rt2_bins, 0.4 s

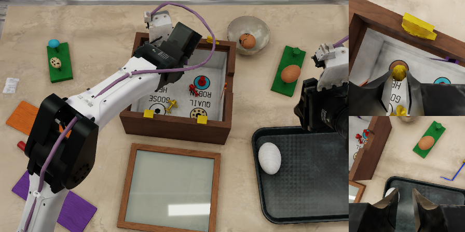R 302 -273 198, 72 18 -67, 24 -97 0, 25. L 480 32 68, 67 15 -72, 24 -97 2, 22. Camera 0 2 855, 40 0 -92, -1 -100 0

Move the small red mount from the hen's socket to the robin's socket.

0 128 128 128 129 127 128 181 128 128 128 128 129 129 224
